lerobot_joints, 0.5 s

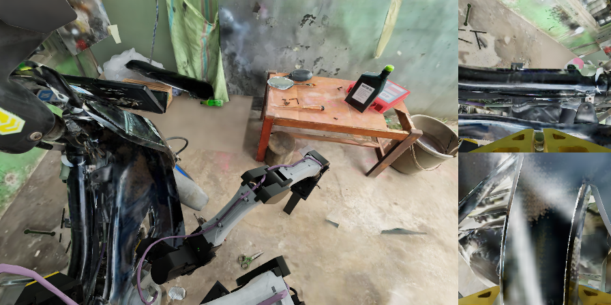R joints 76 156 122 0 48 -61, 272 294 422, 85 37 -38, 36 11 93, 35. L joints 60 54 89 -79 48 -22, 188 388 784, 89 5 -45, 41 -53 74, 5. Camera -28 231 1151, 38 -45 -81, -76 -64 0
{"right_j1.pos": 76.2, "right_j2.pos": 156.1, "right_j3.pos": 122.1, "right_j4.pos": -0.4, "right_j5.pos": 47.8, "right_j6.pos": -60.7, "right_grip.pos": 37, "left_j1.pos": 60.1, "left_j2.pos": 53.7, "left_j3.pos": 89.4, "left_j4.pos": -78.8, "left_j5.pos": 48.4, "left_j6.pos": -21.6, "left_grip.pos": 5}

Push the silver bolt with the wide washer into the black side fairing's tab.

{"right_j1.pos": 74.8, "right_j2.pos": 157.8, "right_j3.pos": 125.6, "right_j4.pos": 0.8, "right_j5.pos": 46.8, "right_j6.pos": -61.1, "right_grip.pos": 0, "left_j1.pos": 60.1, "left_j2.pos": 53.7, "left_j3.pos": 89.4, "left_j4.pos": -78.8, "left_j5.pos": 48.4, "left_j6.pos": -21.6, "left_grip.pos": 0}
